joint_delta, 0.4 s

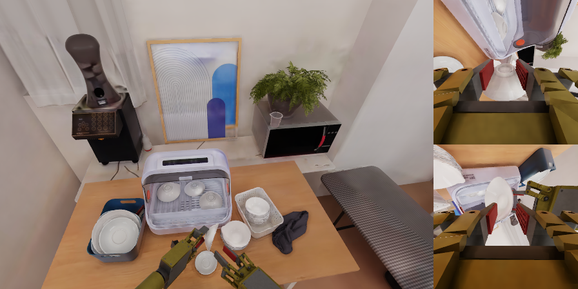R joints -128 89 -138 105 26 6 -30, 336 -21 184, 72 67 -15, -59 72 37, 33. L joints -60 -92 144 -104 61 30 -128, 402 49 171, 76 -48 -44, 35 -28 89, 39. Torso joints 374. Base. Camera 58 0 896, 76 0 -65, 0 -100 0

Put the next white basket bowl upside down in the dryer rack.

R491478600663424256489550 L459552536443477632624492 B500500499
